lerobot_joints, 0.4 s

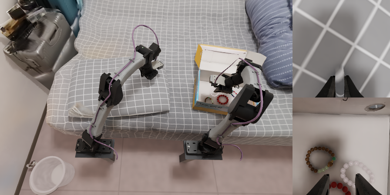R joints -25 103 82 -69 -21 -106, 324 -397 134, 16 32 -93, 98 -18 11, 27. L joints -36 137 135 -78 5 12, 397 1 132, 9 -17 -98, -76 -65 5, 9. Camera -153 29 924, 46 -1 -89, 1 -100 2
{"right_j1.pos": -25.4, "right_j2.pos": 102.9, "right_j3.pos": 82.2, "right_j4.pos": -69.1, "right_j5.pos": -21.1, "right_j6.pos": -106.4, "right_grip.pos": 30, "left_j1.pos": -36.4, "left_j2.pos": 136.8, "left_j3.pos": 135.3, "left_j4.pos": -78.3, "left_j5.pos": 5.0, "left_j6.pos": 12.2, "left_grip.pos": 10}

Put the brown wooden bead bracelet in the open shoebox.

{"right_j1.pos": -25.9, "right_j2.pos": 99.2, "right_j3.pos": 93.1, "right_j4.pos": -82.1, "right_j5.pos": -22.6, "right_j6.pos": -106.9, "right_grip.pos": 31, "left_j1.pos": -36.6, "left_j2.pos": 136.9, "left_j3.pos": 134.7, "left_j4.pos": -81.1, "left_j5.pos": 0.6, "left_j6.pos": 13.1, "left_grip.pos": 31}
